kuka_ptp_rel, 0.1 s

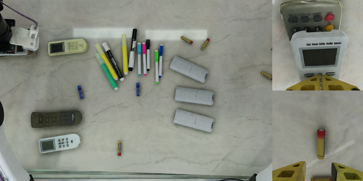R joints -19 132 111 -69 0 16, 424 -450 48, 1 0 -100, -58 -82 0, 27. L joints 9 135 119 -72 -11 98, 454 408 56, -2 20 -98, -100 -1 2, 0. Camera 151 -1 847, 20 1 -98, 0 -100 -1

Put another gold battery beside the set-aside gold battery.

R: PTP_REL {A1 0.00, A2 0.10, A3 -0.22, A4 0.27, A5 0.02, A6 -0.06}
R: GRIP(27.6)
L: PTP_REL {A1 0.00, A2 -0.29, A3 -1.49, A4 1.29, A5 0.00, A6 0.00}
